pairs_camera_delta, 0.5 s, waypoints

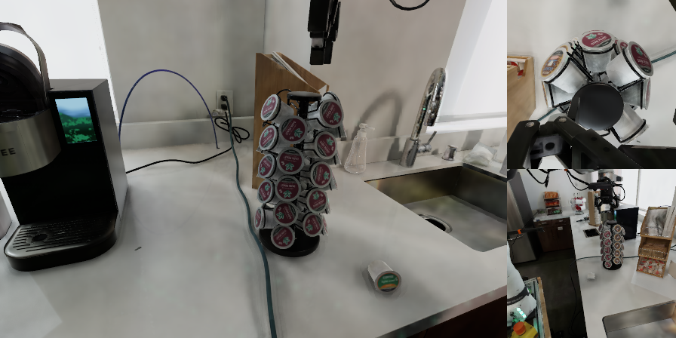R 117 -179 459, -1 92 38, -38 35 -86, 87. Camera 414, 3 -91 -41

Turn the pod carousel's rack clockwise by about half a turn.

position x=-22 y=-12 z=+22 rotation rx=+1.5 ry=-3.4 rz=-0.3
